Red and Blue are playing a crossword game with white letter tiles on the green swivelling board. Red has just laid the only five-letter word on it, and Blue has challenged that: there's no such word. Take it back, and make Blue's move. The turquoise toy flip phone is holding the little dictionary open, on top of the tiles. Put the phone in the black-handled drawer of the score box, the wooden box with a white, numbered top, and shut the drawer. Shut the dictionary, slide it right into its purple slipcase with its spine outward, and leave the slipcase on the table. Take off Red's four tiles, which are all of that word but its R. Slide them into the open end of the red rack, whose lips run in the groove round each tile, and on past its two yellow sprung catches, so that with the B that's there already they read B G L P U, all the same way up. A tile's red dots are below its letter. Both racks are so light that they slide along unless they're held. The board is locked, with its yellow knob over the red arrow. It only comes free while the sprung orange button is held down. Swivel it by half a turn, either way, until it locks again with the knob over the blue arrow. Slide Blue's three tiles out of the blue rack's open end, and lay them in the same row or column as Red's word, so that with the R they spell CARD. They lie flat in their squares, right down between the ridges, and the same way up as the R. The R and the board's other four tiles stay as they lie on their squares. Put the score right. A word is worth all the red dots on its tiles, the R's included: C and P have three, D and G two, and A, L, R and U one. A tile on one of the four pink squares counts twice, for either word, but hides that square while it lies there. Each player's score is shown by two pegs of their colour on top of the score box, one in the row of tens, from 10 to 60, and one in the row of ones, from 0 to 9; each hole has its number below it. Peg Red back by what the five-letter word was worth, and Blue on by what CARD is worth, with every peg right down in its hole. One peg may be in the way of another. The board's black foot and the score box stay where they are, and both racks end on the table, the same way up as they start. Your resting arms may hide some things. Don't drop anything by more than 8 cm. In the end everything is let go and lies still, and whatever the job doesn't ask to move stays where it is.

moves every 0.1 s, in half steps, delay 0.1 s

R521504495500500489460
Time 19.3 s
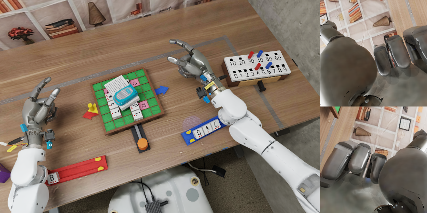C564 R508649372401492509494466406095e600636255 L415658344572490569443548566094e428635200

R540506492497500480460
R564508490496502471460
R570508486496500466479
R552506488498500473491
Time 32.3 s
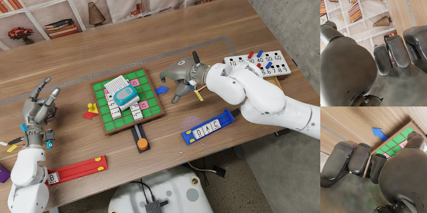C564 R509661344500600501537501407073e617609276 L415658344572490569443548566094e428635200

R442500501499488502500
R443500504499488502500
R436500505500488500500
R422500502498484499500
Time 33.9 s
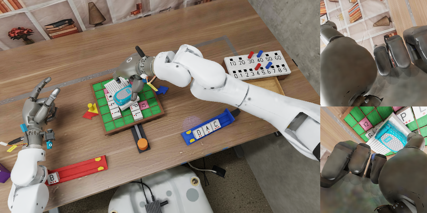C564 R473664346500600500562500421073e589616291 L415658344572490569443548566094e428635200

R487508501500492500500
R492508499
R496504499
R499500497
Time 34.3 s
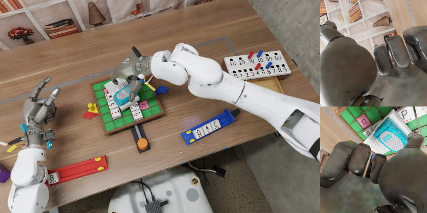C564 R471665346500600500564500423073e587615292 L415658344572490569443548566094e428635200

R499500497
hold
R499512497
R500524496499502502500
R500532496
R500534496
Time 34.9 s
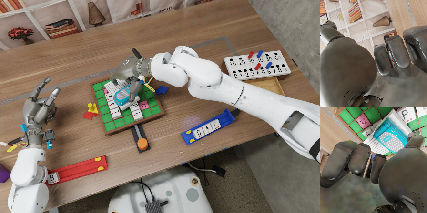C564 R471667346499600501564501423073e587616291 L415658344572490569443548566094e428635200

R498532499
R500532500
R501522498498500499467
R501510498498500499467
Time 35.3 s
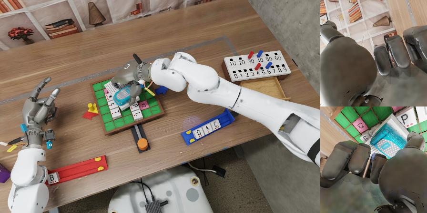C564 R471673346499600500563501423065e586617290 L415658344572490569443548566094e428635200

R498502499500498500487
hold
hold
hold
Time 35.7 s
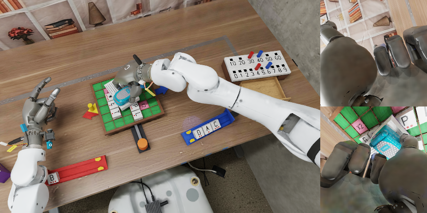C564 R471673346499600500564501423047e586617290 L415658344572490569443548566094e428635200

R502472501500512500500
R504444506500522500500
R528446505501522503500
R555466507501520503500
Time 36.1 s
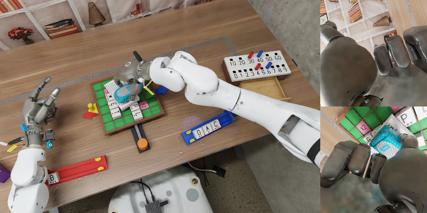C564 R472668347500600500556500417047e587618289 L415658344572490569443548566094e428635200

R579488507500520500500
R552490503500514500500
R551494502500512500500
R562496505500512500500
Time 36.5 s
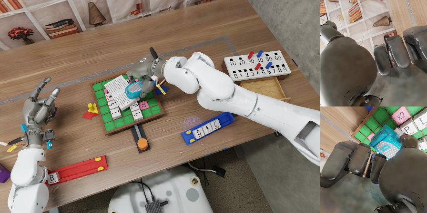C564 R483665347499600500546500411047e596617286 L415658344572490569443548566094e428635200

R580498510500516500500
R555496507502512501500
R554496504502512501500
R564496506500514500500
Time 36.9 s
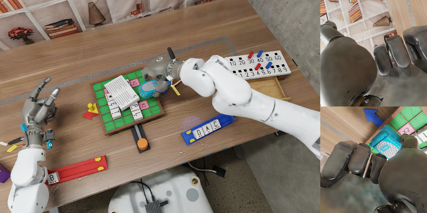C564 R495665348499600499538500408047e604616282 L415658344572490569443548566094e428635200

R579496512500516500500
R555496508502512501500
R555496507503512499500
R564496506500514500500
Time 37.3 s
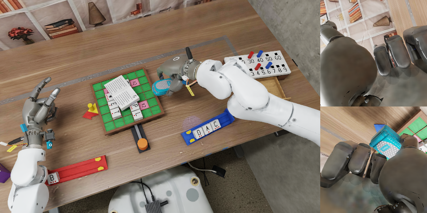C564 R507664349499600499530500405047e612613278 L415658344572490569443548566094e428635200

R577496511500516500500
R555496508503512499500
R555496507503512499500
R564496506502512501500
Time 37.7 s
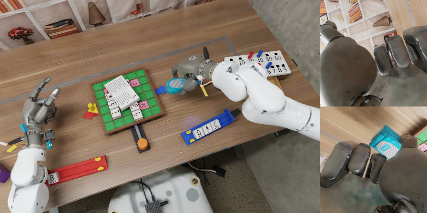C564 R519664350499600499521499402047e619609273 L415658344572490569443548566094e428635200

R581496512501516498500
R557496509501512498500
R553496508503512499500
R564496508502514501500e525490463
